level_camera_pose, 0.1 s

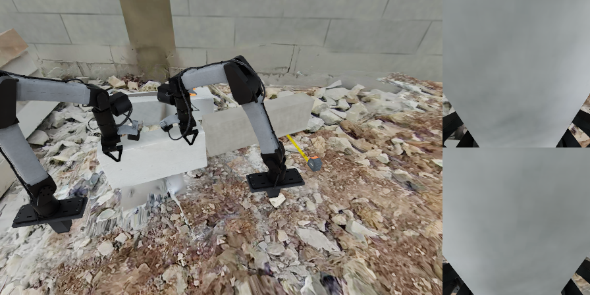R -143 598 776, 1 100 1, -34 0 94, 92. L -408 599 681, 0 100 0, 34 0 -94, 92. Camera 783, 0 65 76, 100 0 0
R464649444501600501466500594092 L398650420500600500534500406092

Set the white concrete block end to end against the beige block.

R459637453489599507463489592051 L401640431508599511537507407051
